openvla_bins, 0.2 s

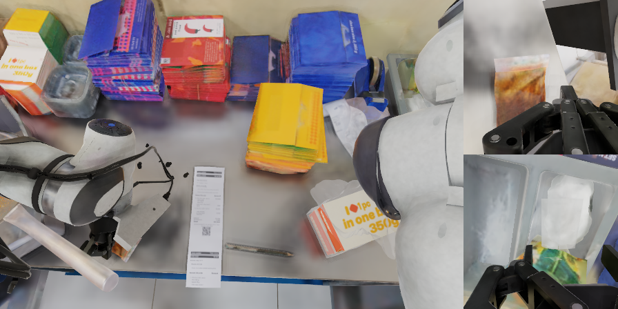R 564 -166 789, -4 25 97, -99 15 -8, 78. L -288 226 680, -25 79 56, -37 45 -81, 1. Camera 753, 1 -41 -91

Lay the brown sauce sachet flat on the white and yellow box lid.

128 128 128 128 128 128 223 128 128 128 128 128 128 1
